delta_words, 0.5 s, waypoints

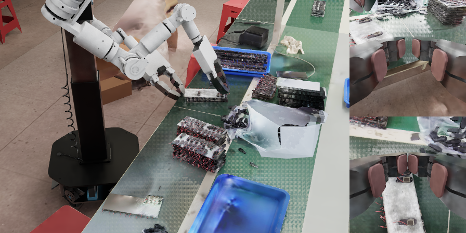R 247 1073 1789, 49 86 -11, -25 2 -97, 15. L 28 1096 1788, 66 46 -59, -67 3 -74, 25. Base. Camera 1131, 0 56 83, 100 0 0

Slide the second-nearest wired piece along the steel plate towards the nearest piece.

R left 17 down 13 near 6 tipaway 0 close 2 L right 0 tipaway 0 close 1 B500500500
